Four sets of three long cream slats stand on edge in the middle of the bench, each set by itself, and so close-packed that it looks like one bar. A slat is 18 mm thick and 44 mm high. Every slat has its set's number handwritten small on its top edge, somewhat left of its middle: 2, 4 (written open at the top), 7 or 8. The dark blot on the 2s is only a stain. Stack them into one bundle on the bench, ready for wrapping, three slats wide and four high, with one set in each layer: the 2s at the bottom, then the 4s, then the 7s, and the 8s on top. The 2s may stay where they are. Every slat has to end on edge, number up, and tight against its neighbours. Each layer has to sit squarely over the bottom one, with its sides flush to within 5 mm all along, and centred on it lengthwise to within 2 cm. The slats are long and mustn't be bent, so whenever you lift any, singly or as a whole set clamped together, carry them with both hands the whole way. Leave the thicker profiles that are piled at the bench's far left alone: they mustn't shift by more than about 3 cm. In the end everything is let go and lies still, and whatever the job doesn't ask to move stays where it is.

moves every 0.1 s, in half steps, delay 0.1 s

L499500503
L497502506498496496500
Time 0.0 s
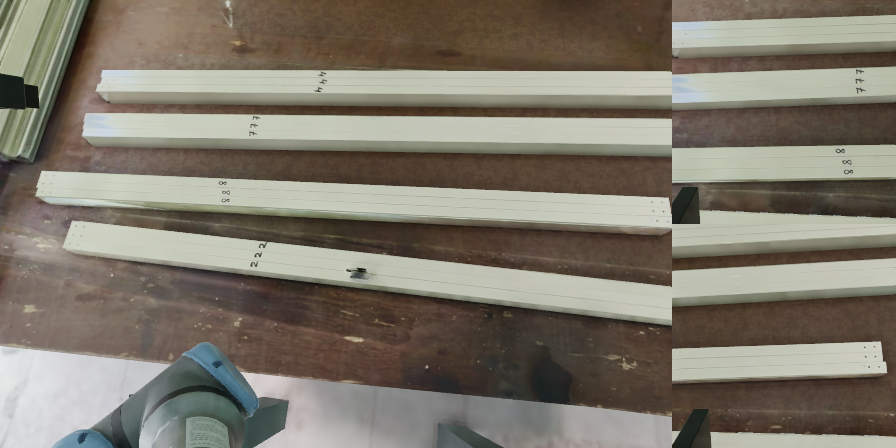C570 R588592292504587549599502489087 L408592317503587549599503490088

L492504515497492495500
L490508524495486491500
L487510534493482488500
L484516542490478485500
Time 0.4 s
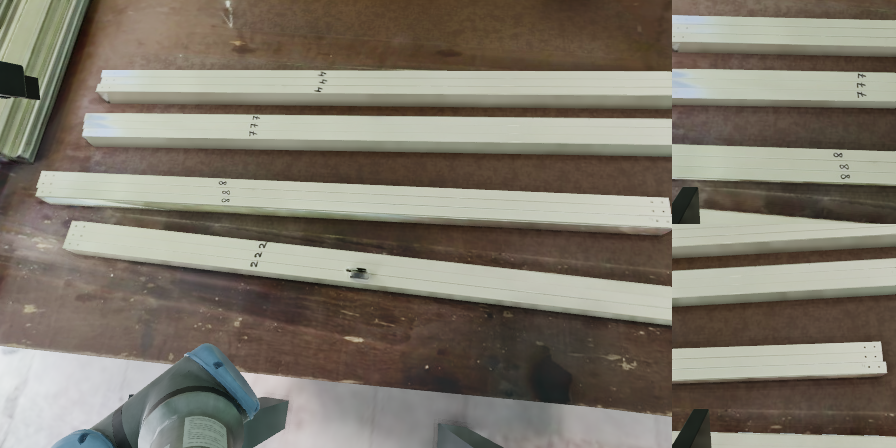C570 R588592292504587549599502489087 L407593320504588547600498496088

L482520551489474483500
L484526559489472483500
L483530566488468482500
L484538572486466482500
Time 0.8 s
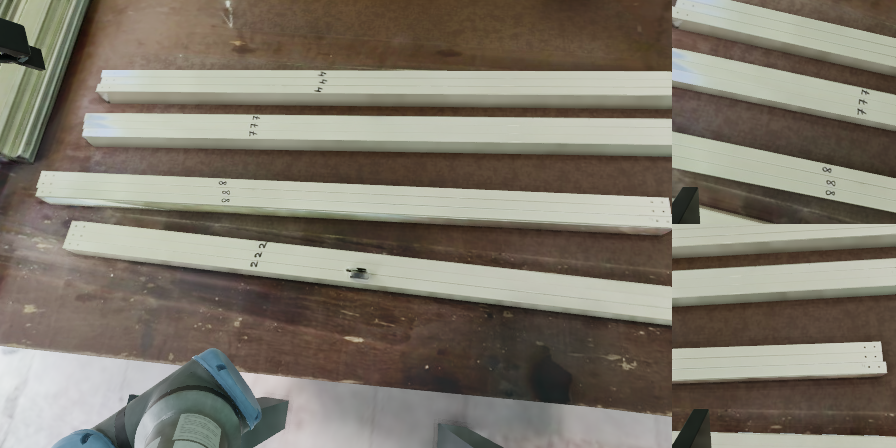C570 R588592292504587549599502489087 L404598329506591542598488513088

L487546577483462482500
L490554583482460483500
L493562588482458483500
L497572592481456485500
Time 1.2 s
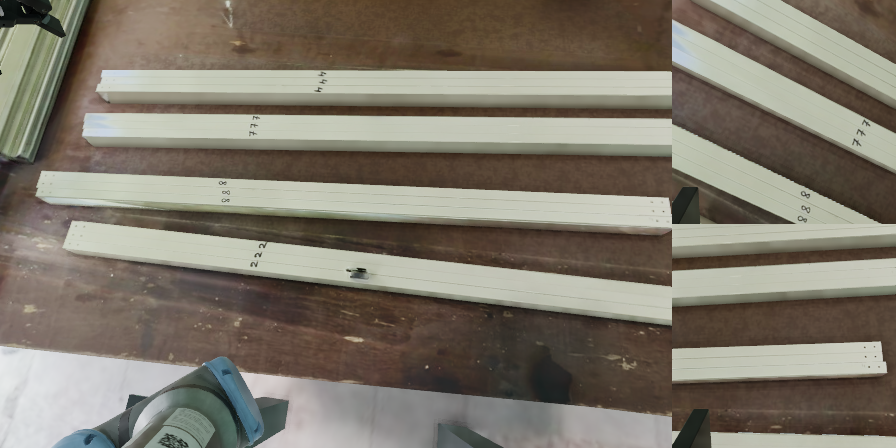C570 R588592292504587549599502489087 L402607344507594533590479538088

L504580593481456485500
L509586593480454488500
L514594590481454490500
L520600589482454492500
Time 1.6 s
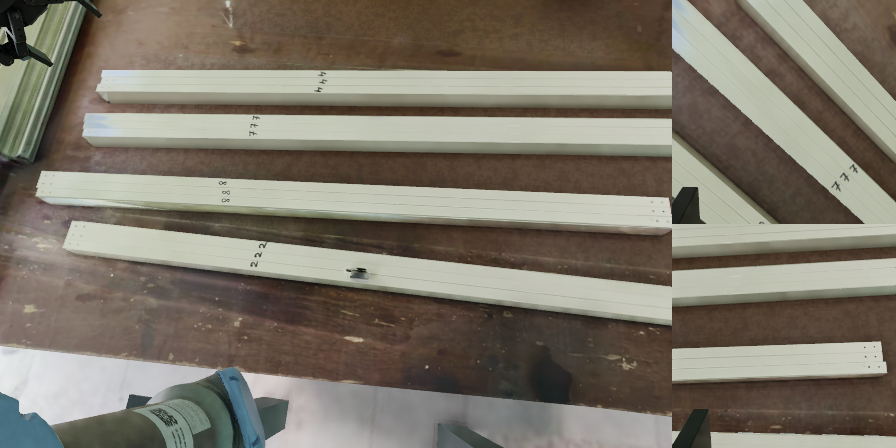C570 R588592292504587549599502489087 L402622361508597523573478565088

L525606584483456493500
L529608580482456496500
L532612573483456498500
L534612568484458500500
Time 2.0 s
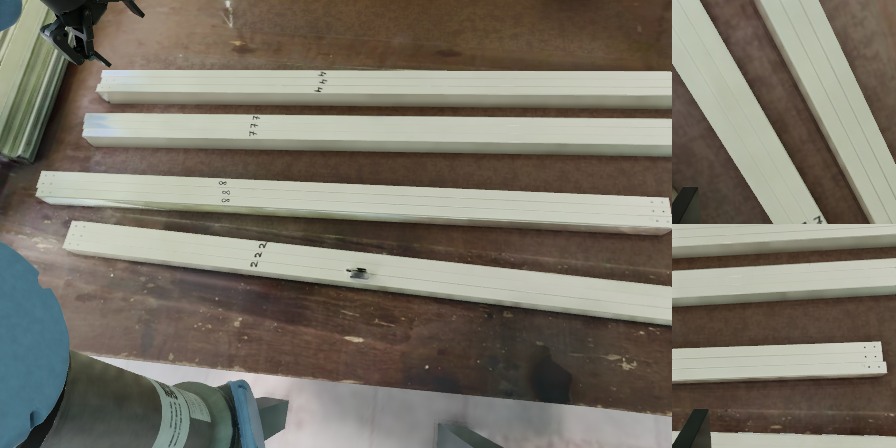C570 R588592292504587549599502489087 L407641376506599514550485585088

L536610560487460500500
L538606554487464500500
L538600546489466501500
L534594538490470503500
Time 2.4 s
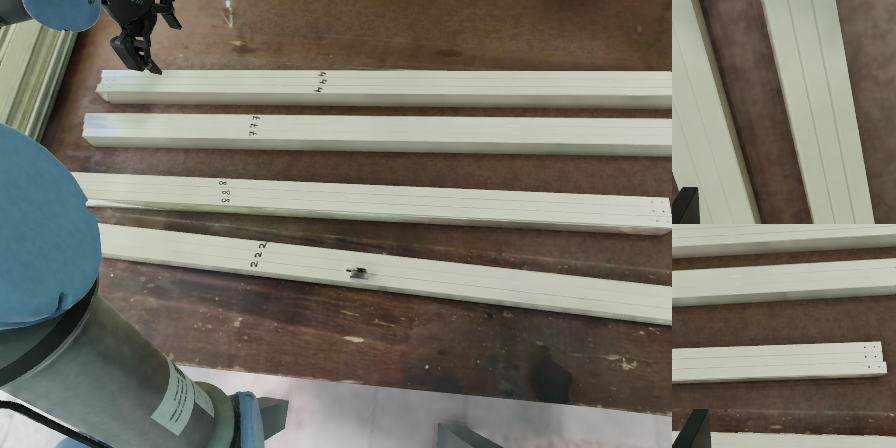C570 R588592292504587549599502489087 L414661387504600506527493596088

L532584530493474504500
L528572526493478504500
L522558520495482503500
L516544514496488502500
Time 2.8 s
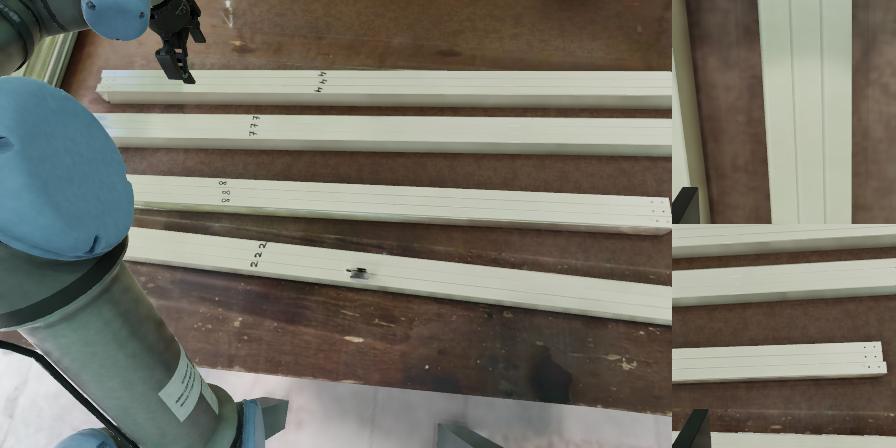C570 R588592292504587549599502489087 L420676392501600501511498599088

L511526508498492501500
L505512504
hold
hold
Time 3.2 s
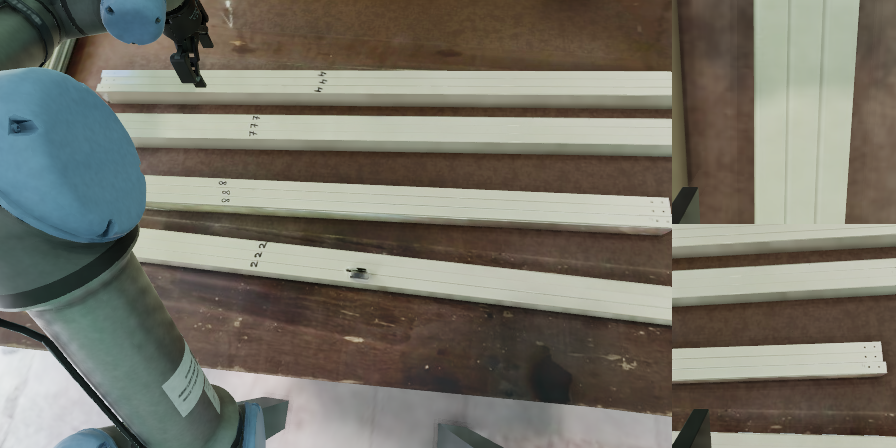C570 R588592292504587549599502489087 L421681393500600500506500600088

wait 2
R500500504498502501500
R497502520497508504500
R496506543495516507500
R494512569491526514500
R493518592489534517500
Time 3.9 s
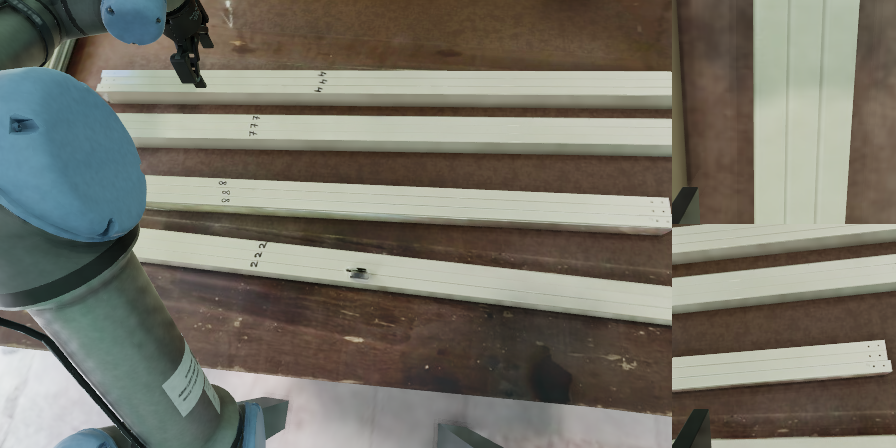C570 R587593297504588547598505483087 L421681393500600500506500600088

R491530611485542519500
R494544628485548519500
R497562642484552520500
R500580652482558521500
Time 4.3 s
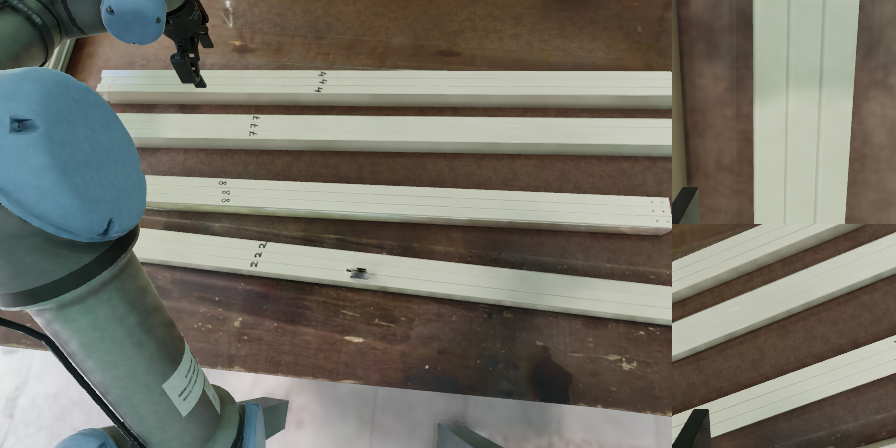C570 R586599317505593537589513456087 L421681393500600500506500600088

R504602656480562522500
R510622658479564520500
R516642653481564519500
R518658644482564517500
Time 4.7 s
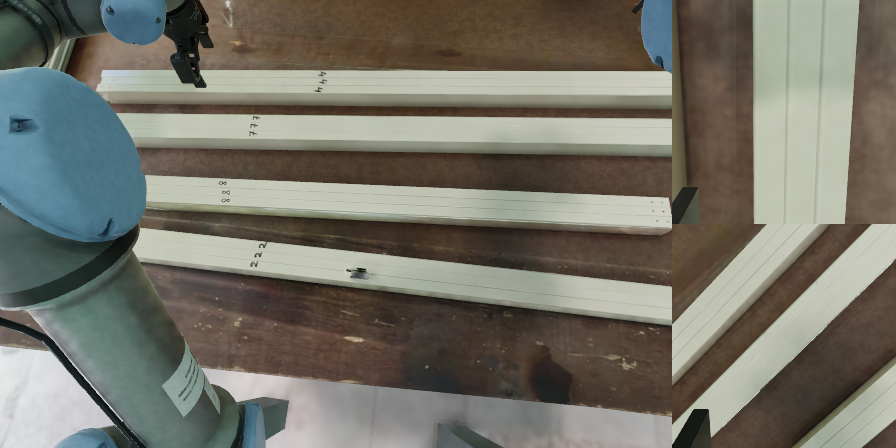C570 R587618346504597524563516424087 L421681393500600500506500600088

R522670631481564515500
R525676616481562510500
R528674599482556509500
R526666579483552507500
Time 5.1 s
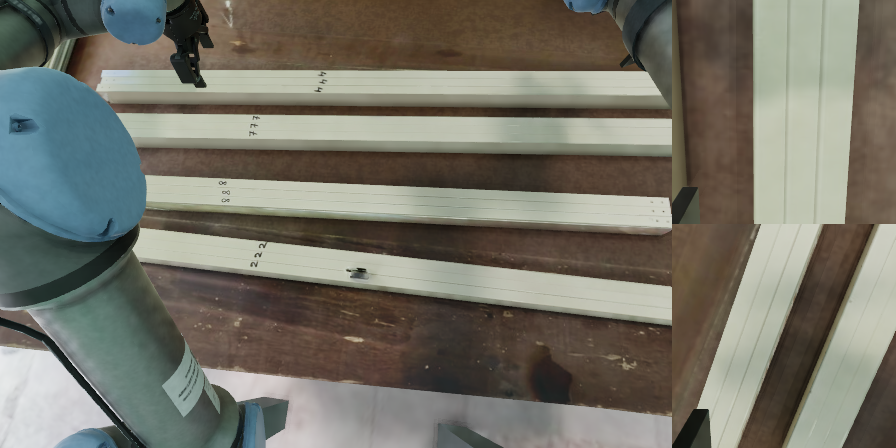C570 R591649370502599511526510404087 L421681393500600500506500600088

R524650562486544508500
R520630546488536504500
R517600532492526502500
R509562518494518501500
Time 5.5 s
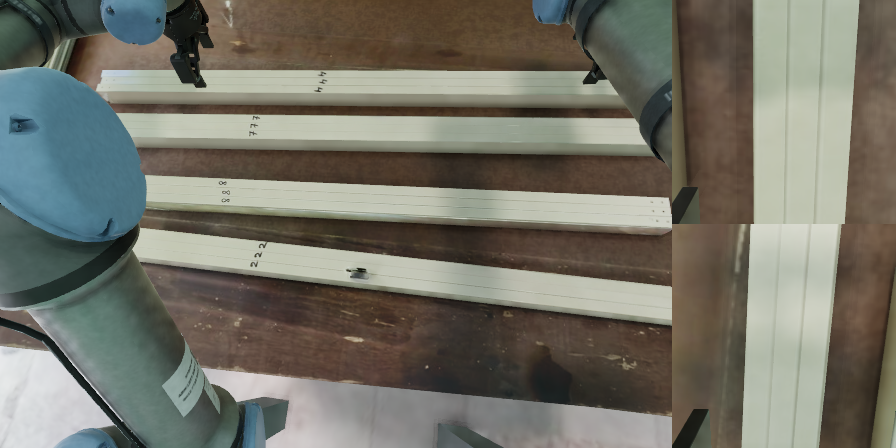C570 R595675381500600502499502400087 L421681393500600500506500600088

R506526508498508501500
R501508502
hold
hold
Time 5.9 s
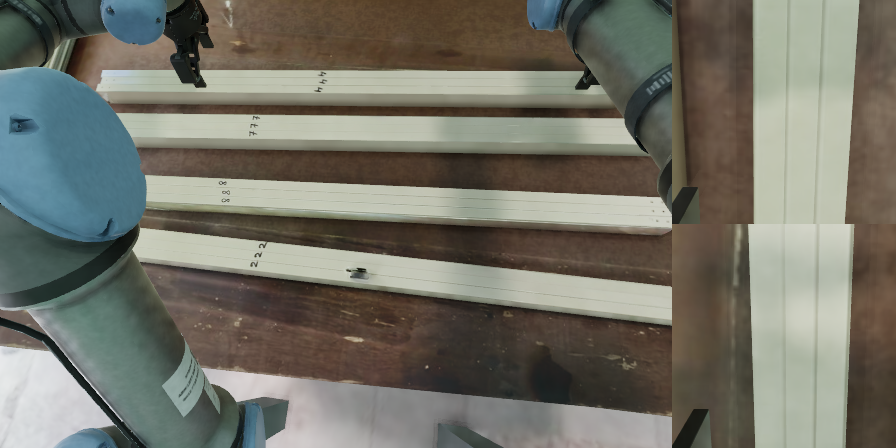C570 R596681382500600500494500400087 L421681393500600500506500600088

hold
hold
R500512500500500500486 L501510502500500500487
R501524502500500500486 L500522504500500500487
R501534502500500500487 L500532504500502500487
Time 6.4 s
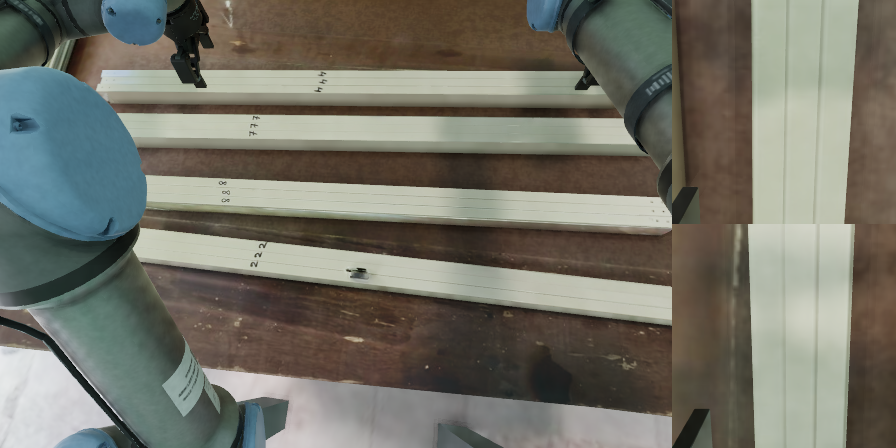C570 R596682382500600501494501400080 L421682394500600500506500600081

R501534502 L501534502
R501534502 L500532500
R500534500 L502532499
R500536500 L501534497
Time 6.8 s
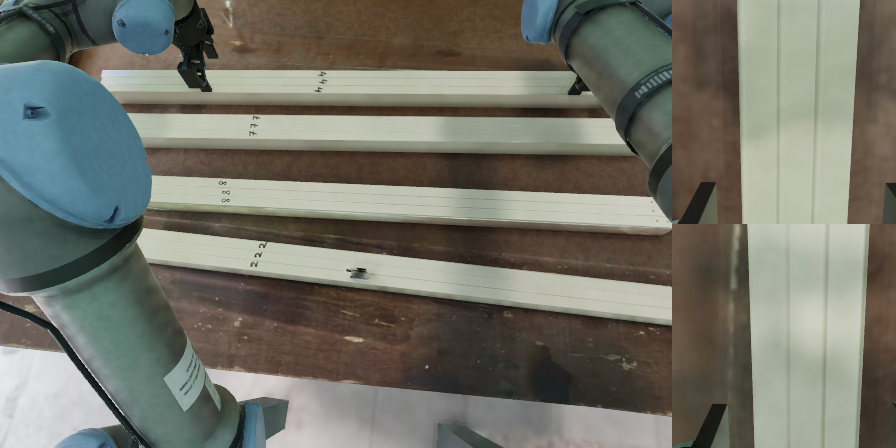C570 R596687383500600501494501400073 L421688395500600501507499600075

R502536499 L501536497
R500536500 L499534498
R501526497 L499524498
R500520500 L499518498
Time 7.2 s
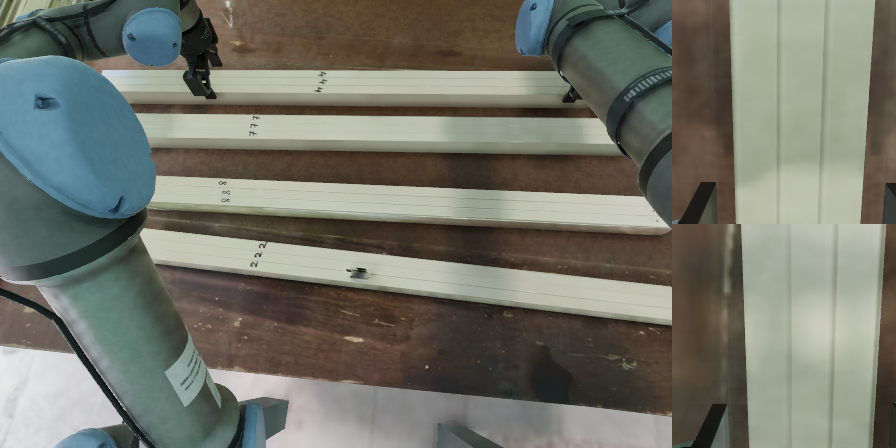C570 R596693383500600501494501400073 L422693395500600500507500600075

R500518500 L499516498
R500518500 L499516498
R500512500 L499514498
R500510500 L499508498
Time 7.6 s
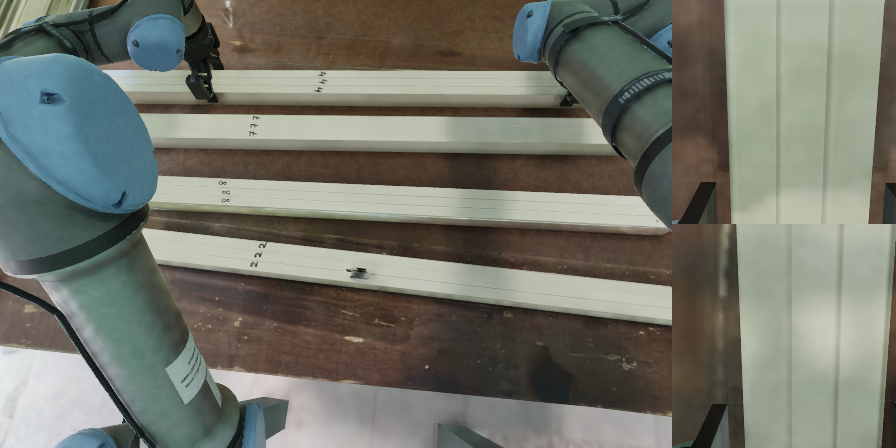C570 R596696383500600501494501400073 L422696395500600500507500600075

R500508500 L499506498
R500504500498500501460 L499500498498500501460
R501500497498500501460 L499500498498500501460
R501498497500500500460 L499498498500498500460
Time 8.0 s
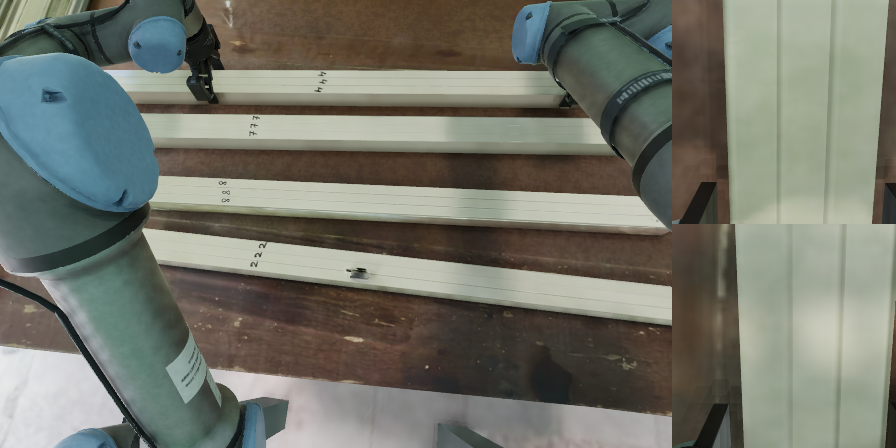C570 R596697383500600500494500400064 L421697394500600500507500600066

R502498499500500500460 L502498499500498500460
R502496499499500498460 L502496499500498500460
R500496500499500498460 L501492497499500498460
R500486500500500500460 L501480497499500498460
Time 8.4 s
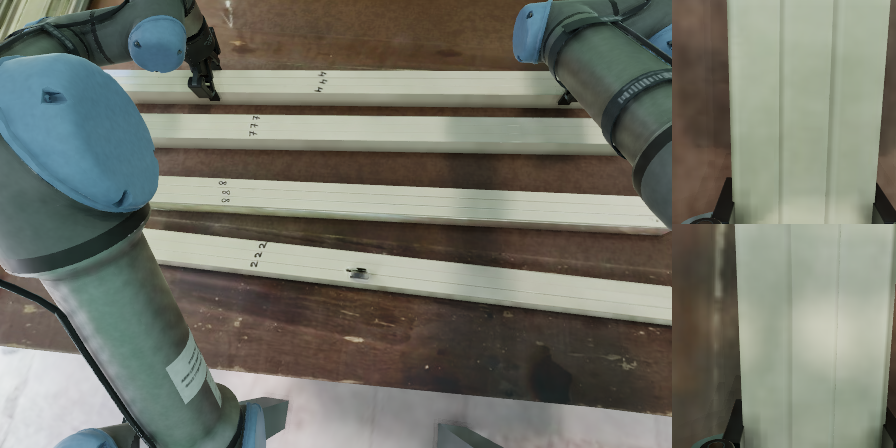C570 R596697383500600500494500400054 L421697394500600500507500600054

R499474498 L498470496
R498466492 L499464494
R499464489 L499466489
R500468482 L499470485
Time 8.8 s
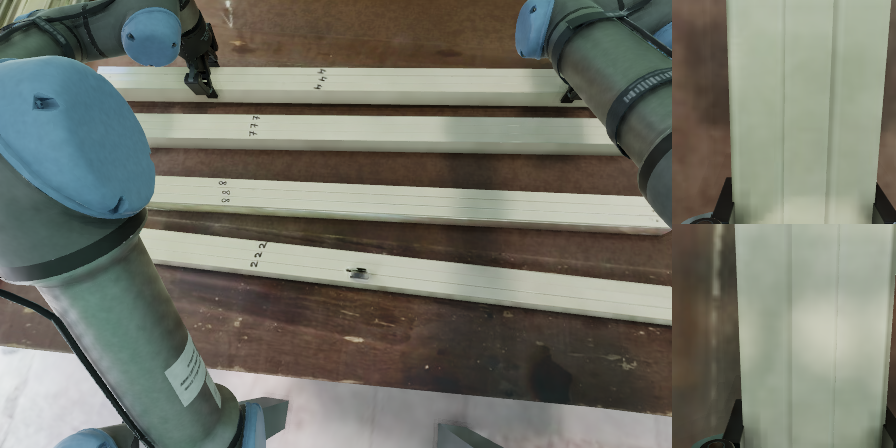C570 R596693381500600500494500400054 L421693393500600499507501600054

R499470480 L499472480
R499472478 L499472480
R498472479 L498472479
R498472476 L499472480
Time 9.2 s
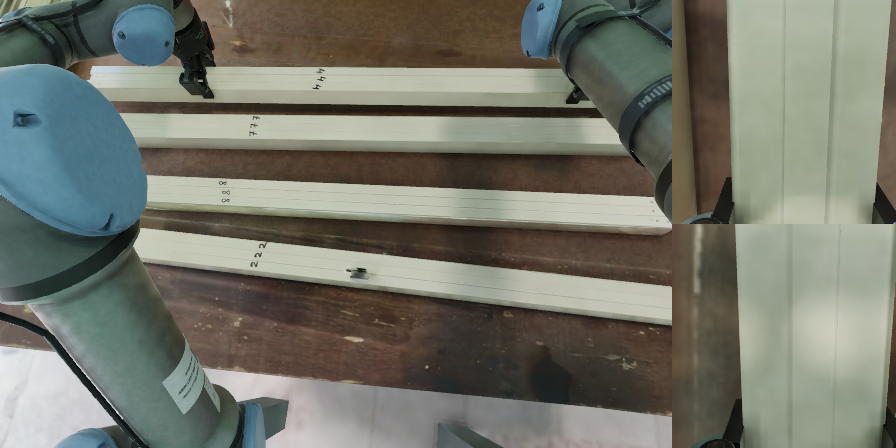C570 R596689378500600500494500400054 L421688390500600499507501600054

R497472477502502499490 L498472479
R497472477 L499472480
R497474481 L499476480
R499478485 L499478485
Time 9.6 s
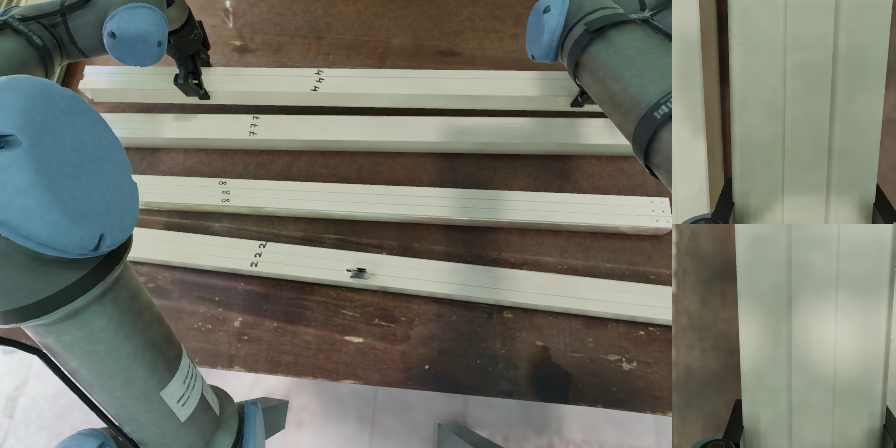C570 R596685373500600500493500400054 L421684386500600499507501600054

R498480488 L499482485
R499486494 L498486492
R499490498 L500492496
R498496501 L500496500
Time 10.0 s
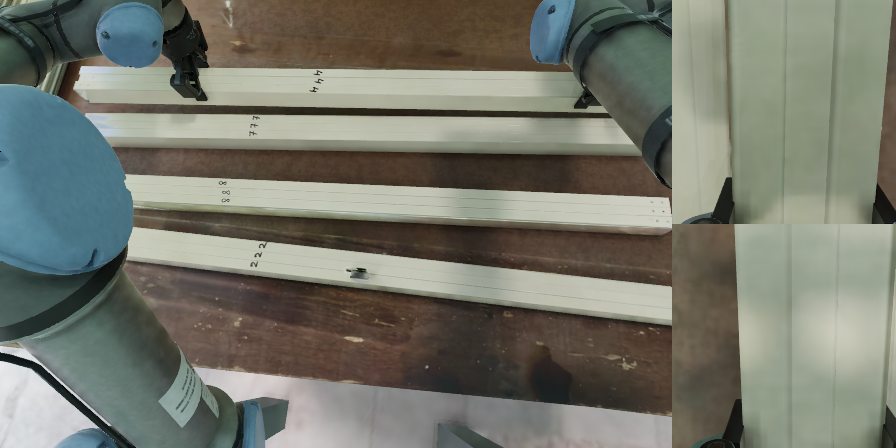C570 R596682371500600500493500400054 L421682384500600499507501600054

R498496501 L500496500
L500496500
R499496503 L500496500
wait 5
R498498488 L499500489
R498500476 L498500479
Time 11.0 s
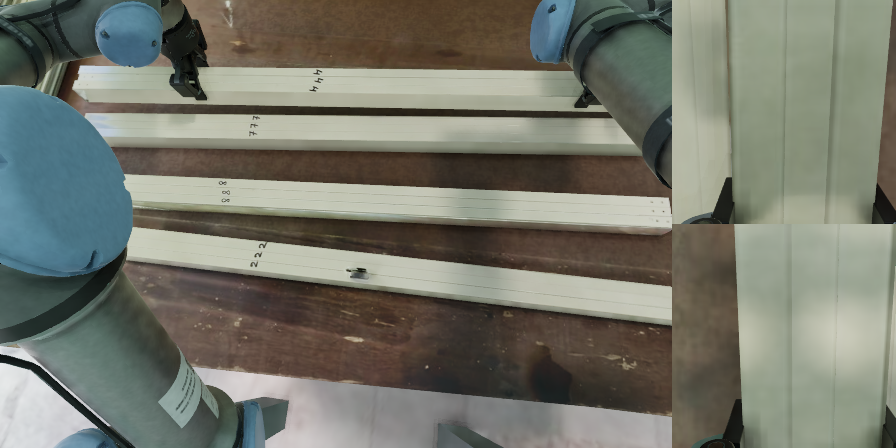C570 R596682371500600500493500400054 L421681384500600500507500600054

R498500467 L498500471500502500490
R499500469 L499500473
R498500467 L499500473
R498500467 L498500471
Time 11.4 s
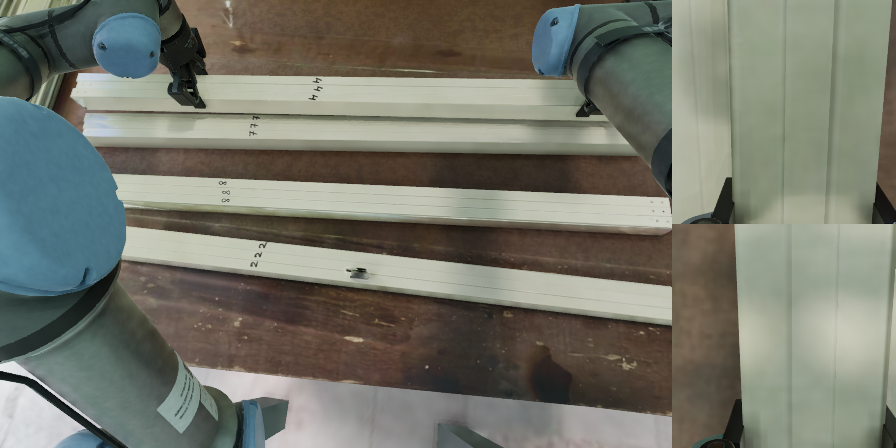C570 R596682365500600500492500400054 L421681379501600499507501600054

R498500467500502500490 L498500471
R498500471 L498498476
R497500470 L498498476
R497500470 L498500476
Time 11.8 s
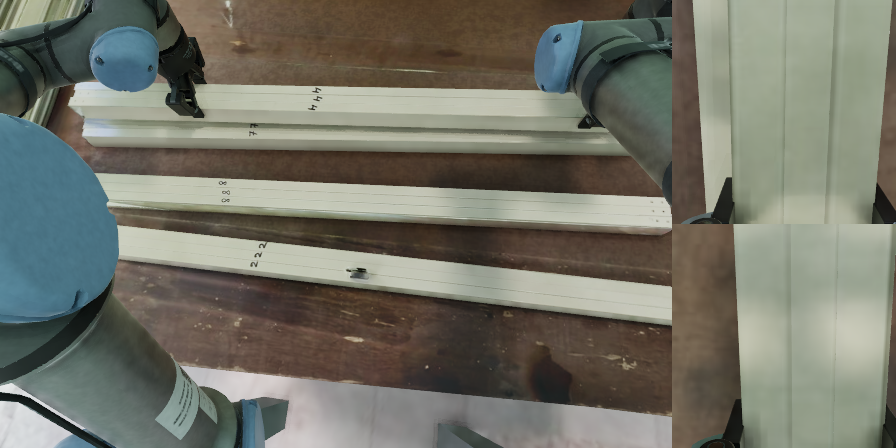C570 R595682360500600500492500400054 L421681374501600499508501600054

R498500467 L498500471501502502490
R498502467 L498500474
R498502467 L498500471
R496502468 L498500474
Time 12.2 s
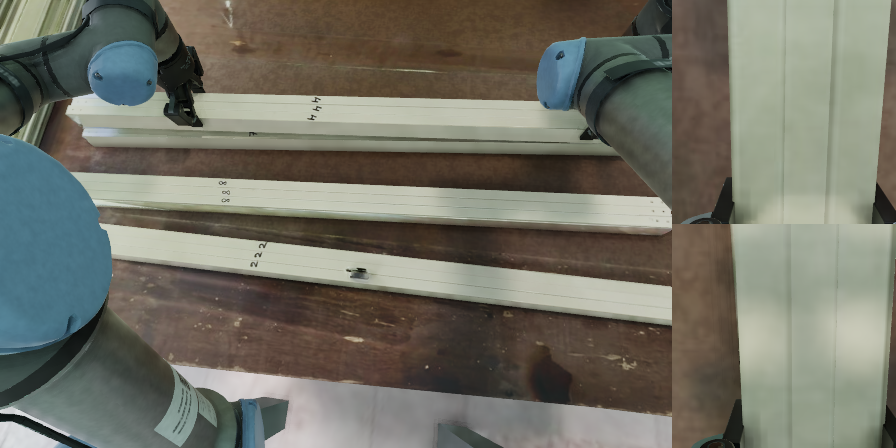C570 R595682354500600500491500400054 L421681368500600500508500600054

R496500468 L498500471
R497500470 L498500476
R497500470 L498500476
R497500470500502500490 L498500476
